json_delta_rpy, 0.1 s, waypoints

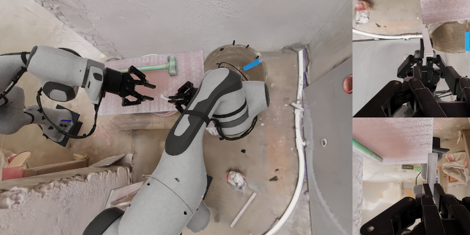R 335 -305 481, -23 85 -47, -97 -26 0, 12. L 318 -246 563, 19 -70 -69, 97 26 0, 41. Camera 225 -518 1149, 7 25 -97, 39 -90 -20

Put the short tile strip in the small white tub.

{"right": {"position": {"x": -3.4, "y": -0.2, "z": -2.1}, "rotation": {"roll": -0.3, "pitch": 0.0, "yaw": -0.1}, "grip": 0.00}, "left": {"position": {"x": 0.0, "y": 0.1, "z": -0.4}, "rotation": {"roll": 0.1, "pitch": 0.0, "yaw": 0.0}, "grip": 0.47}}
